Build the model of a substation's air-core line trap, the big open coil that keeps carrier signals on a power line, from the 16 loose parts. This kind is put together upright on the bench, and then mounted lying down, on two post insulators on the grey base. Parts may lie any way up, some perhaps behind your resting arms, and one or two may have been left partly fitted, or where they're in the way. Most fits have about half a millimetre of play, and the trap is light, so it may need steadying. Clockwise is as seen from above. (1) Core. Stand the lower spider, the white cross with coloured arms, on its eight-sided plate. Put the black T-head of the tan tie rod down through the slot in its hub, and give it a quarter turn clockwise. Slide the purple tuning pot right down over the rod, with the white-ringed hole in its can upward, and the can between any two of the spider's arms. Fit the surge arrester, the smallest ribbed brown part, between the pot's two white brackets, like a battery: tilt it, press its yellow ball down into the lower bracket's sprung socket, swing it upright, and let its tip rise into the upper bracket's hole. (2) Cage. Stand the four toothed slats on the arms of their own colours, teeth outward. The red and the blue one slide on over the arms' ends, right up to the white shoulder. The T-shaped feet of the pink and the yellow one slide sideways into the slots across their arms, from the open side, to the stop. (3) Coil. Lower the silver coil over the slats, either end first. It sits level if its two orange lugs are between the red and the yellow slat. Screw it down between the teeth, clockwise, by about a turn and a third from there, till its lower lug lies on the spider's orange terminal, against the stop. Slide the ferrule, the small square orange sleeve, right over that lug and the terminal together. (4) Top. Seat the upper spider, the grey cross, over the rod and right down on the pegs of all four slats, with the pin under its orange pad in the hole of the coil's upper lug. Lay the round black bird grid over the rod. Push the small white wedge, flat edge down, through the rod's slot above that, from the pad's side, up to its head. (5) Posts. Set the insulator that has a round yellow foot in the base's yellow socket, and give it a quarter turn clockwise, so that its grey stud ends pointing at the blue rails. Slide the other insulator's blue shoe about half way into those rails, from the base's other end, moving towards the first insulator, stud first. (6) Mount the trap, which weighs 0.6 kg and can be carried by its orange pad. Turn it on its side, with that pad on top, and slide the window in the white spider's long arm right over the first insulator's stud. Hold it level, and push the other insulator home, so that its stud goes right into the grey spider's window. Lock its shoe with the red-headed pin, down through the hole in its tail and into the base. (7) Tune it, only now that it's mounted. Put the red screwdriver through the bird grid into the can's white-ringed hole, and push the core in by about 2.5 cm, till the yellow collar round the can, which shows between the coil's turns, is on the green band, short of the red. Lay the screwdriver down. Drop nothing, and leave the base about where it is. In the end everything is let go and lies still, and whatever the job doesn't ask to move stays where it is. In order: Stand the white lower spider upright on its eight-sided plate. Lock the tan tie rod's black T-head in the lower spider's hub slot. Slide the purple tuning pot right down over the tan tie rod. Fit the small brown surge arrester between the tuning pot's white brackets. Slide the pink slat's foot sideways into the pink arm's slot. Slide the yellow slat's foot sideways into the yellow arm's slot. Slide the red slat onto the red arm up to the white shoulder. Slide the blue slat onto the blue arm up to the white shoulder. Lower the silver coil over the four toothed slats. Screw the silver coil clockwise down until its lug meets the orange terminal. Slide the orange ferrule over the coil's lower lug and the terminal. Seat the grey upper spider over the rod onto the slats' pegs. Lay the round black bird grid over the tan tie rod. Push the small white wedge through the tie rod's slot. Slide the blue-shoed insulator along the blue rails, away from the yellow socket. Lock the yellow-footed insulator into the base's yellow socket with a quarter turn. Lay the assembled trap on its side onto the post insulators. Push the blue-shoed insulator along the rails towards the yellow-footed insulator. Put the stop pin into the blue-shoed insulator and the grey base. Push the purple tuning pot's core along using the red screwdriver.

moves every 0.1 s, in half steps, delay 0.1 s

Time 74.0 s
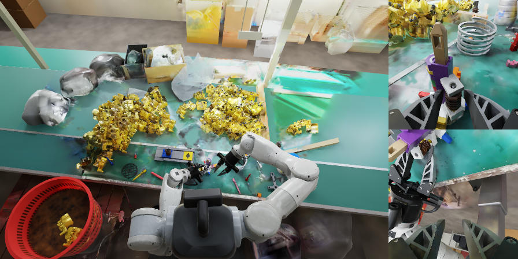C557 R525783358438568462572532439026e608708326 L515813380574550544551500414027e457775273

R472486471478516514500e509514486
R470482471474520514500e510516484
R468478470469522517500e511518480
R468476470465524518500e511520479
R468472475463526517500e512520477
